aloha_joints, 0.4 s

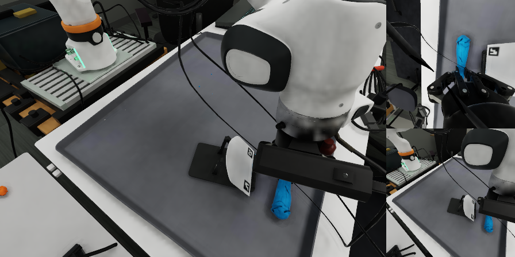R joints -7 57 1 -69 3 136 -110, 794 -88 25, 17 2 -99, -97 -18 -17, 21. Camera 741 -351 418, -39 51 -77, 81 58 -3
[-0.128, 0.991, 0.013, -1.211, 0.054, 2.375, -1.927, 0.23]

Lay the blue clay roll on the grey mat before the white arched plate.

[-0.130, 1.022, 0.024, -1.156, 0.055, 2.335, -1.947, 0.00]
